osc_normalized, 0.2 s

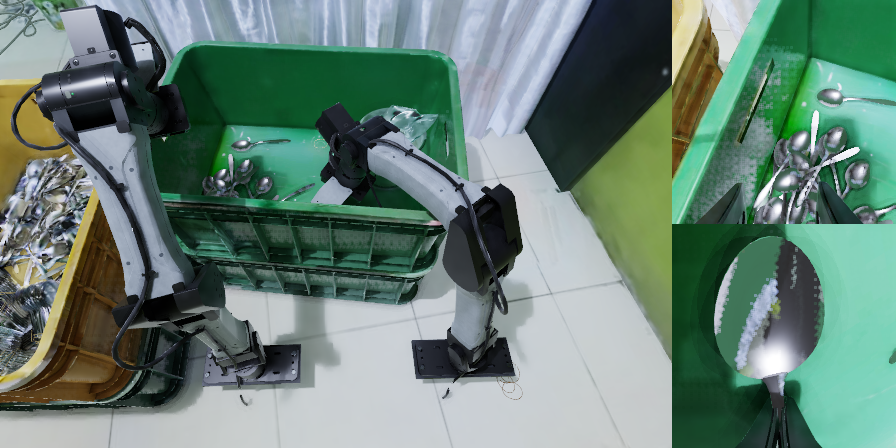R 348 23 255, 24 19 -95, 53 80 30, 4. L 333 313 504, 64 16 -75, 24 -97 0, 35. Camera -120 33 941, 48 0 -87, -3 -100 -2

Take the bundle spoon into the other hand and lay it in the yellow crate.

[0.017, 0.037, 0.158, 0.067, -0.085, 0.000, 0.99, 0.000, 0.000, 0.000, 0.000, 0.000, 0.000, 0.27]
